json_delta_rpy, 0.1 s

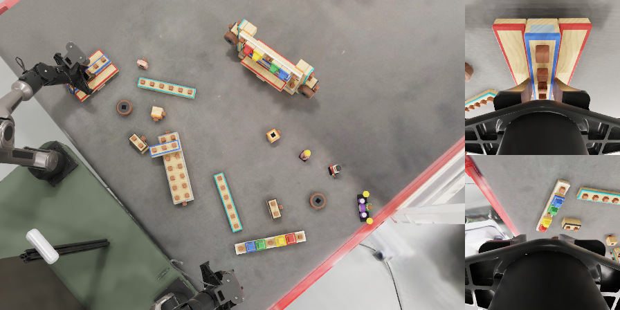R 197 -348 214, 55 -12 -83, 23 97 1, 44. L 280 439 52, 49 1 -87, 0 100 1, 31. Camera 304 -226 1498, 10 10 -99, 74 -68 0

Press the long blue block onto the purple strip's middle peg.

{"right": {"position": {"x": 2.0, "y": 2.1, "z": -0.7}, "rotation": {"roll": 1.6, "pitch": 0.4, "yaw": -1.1}, "grip": 0.95}, "left": {"position": {"x": 0.7, "y": 0.9, "z": 0.9}, "rotation": {"roll": -0.3, "pitch": -0.3, "yaw": 0.5}, "grip": 0.53}}
